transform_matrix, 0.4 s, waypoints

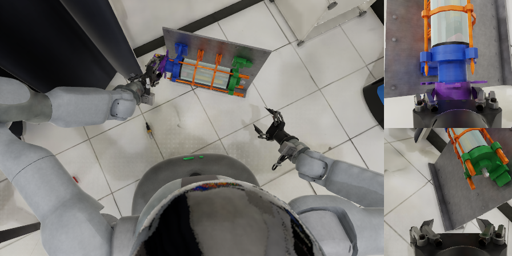R 341 -271 273, 72 33 -61, 69 -47 55, 83. L 572 111 318, 72 -43 -54, -53 16 -84, 68. Camera 123 19 1268, 18 -1 -98, -6 -100 0
right matrix: 0.100 0.688 0.719 0.341 0.817 -0.469 0.335 -0.271 0.567 0.554 -0.609 0.273; gripper: 0.083
left matrix: -0.446 -0.527 0.724 0.572 -0.888 0.158 -0.432 0.111 0.113 -0.835 -0.538 0.318; gripper: 0.068

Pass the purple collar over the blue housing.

right matrix: 0.101 0.687 0.719 0.341 0.817 -0.470 0.334 -0.271 0.568 0.554 -0.609 0.273; gripper: 0.084
left matrix: -0.461 -0.489 0.740 0.567 -0.879 0.141 -0.455 0.095 0.118 -0.861 -0.495 0.318; gripper: 0.027
